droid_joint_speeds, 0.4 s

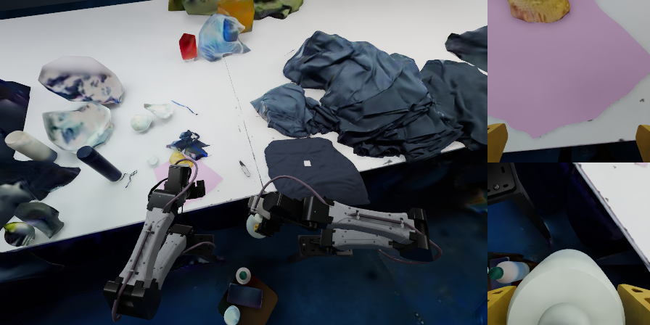R joints 75 61 48 -43 2 1, 76 -12 156, 17 55 -82, 96 -29 0, 70. L joints -8 42 38 -55 -9 -13, 198 279 132, 52 9 -85, 14 -99 -2, 90. Camera -122 35 905, 49 2 -87, 1 -100 -2

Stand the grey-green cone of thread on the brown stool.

[0.58, -0.19, -0.29, 0.07, 0.20, 0.30, 0.69, 0.79, 0.22, 0.22, 0.04, 0.25, 0.39, 0.04]
